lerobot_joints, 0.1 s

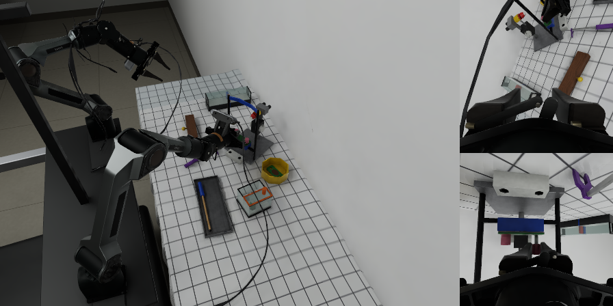R joints 40 121 -73 -6 -22 3, 446 80 99, 68 61 -40, -67 75 0, 13. L joints 21 48 -42 -39 55 -71, 245 288 246, 72 -21 -67, -69 -37 -62, 40. Camera 199 -694 836, 20 67 -72, 96 -28 0
{"right_j1.pos": 39.7, "right_j2.pos": 121.4, "right_j3.pos": -73.3, "right_j4.pos": -6.0, "right_j5.pos": -21.8, "right_j6.pos": 2.5, "right_grip.pos": 13, "left_j1.pos": 21.4, "left_j2.pos": 47.7, "left_j3.pos": -41.8, "left_j4.pos": -39.4, "left_j5.pos": 54.8, "left_j6.pos": -70.6, "left_grip.pos": 40}

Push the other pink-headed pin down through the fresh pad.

{"right_j1.pos": 39.7, "right_j2.pos": 122.0, "right_j3.pos": -73.3, "right_j4.pos": -5.6, "right_j5.pos": -22.1, "right_j6.pos": 2.1, "right_grip.pos": 0, "left_j1.pos": 21.4, "left_j2.pos": 47.7, "left_j3.pos": -41.8, "left_j4.pos": -39.4, "left_j5.pos": 54.8, "left_j6.pos": -70.6, "left_grip.pos": 41}
